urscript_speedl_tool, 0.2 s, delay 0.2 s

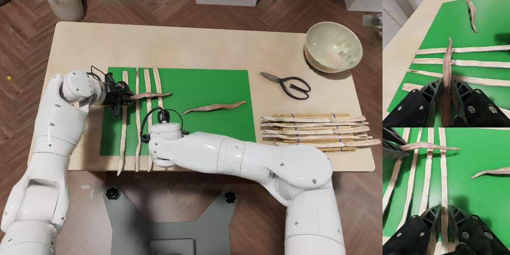R -21 873 307, -5 90 42, 99 0 12, 14. L -142 858 434, 52 79 32, 27 21 -94, 16. Camera 890, 8 93 36, 100 -8 0

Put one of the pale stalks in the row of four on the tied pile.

speedl(in_tool([-0.203, 0.008, -0.098, 0.00, 0.00, 0.00]), a=5) # right
rq_move(255) # right
speedl(in_tool([0.000, 0.000, 0.000, 0.00, 0.00, 0.00]), a=5) # left
rq_move(255) # left
